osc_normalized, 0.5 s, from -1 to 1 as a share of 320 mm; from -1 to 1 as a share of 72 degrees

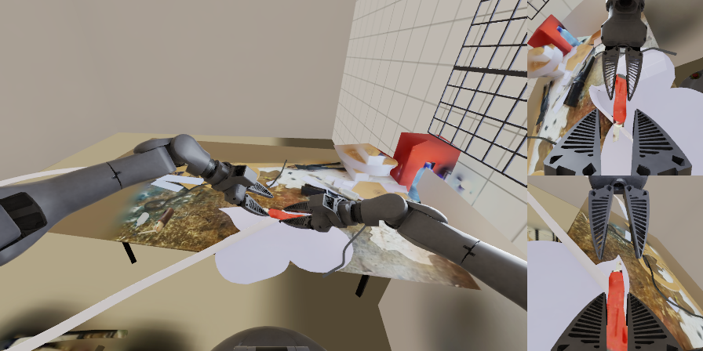R 461 -57 97, 50 72 -48, 83 -25 50, 34. L 457 13 147, 26 -66 -70, -85 20 -49, 59. Base. Camera -119 26 599, 86 0 -50, 0 -100 1

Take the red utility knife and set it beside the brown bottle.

[0.000, 0.000, 0.000, 0.000, 0.000, 0.000, 1.00, -0.018, -0.002, -0.001, 0.020, -0.006, -0.032, 0.00, 0.000, 0.000, 0.000]
